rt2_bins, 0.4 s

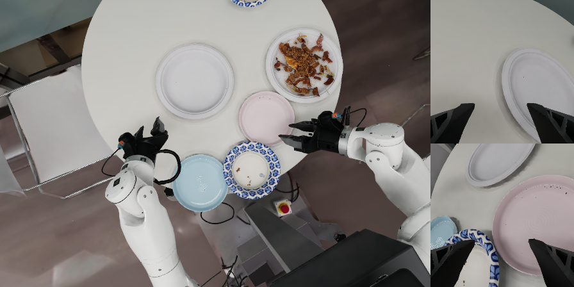R 302 -161 124, 57 51 -64, 18 -84 -52, 51. L 524 180 129, 66 -34 -67, -8 -92 40, 51. Camera 305 84 971, 8 -5 -100, -50 -86 0

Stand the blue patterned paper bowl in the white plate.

0 102 142 110 158 186 160 158 166 114 108 108 176 115 164
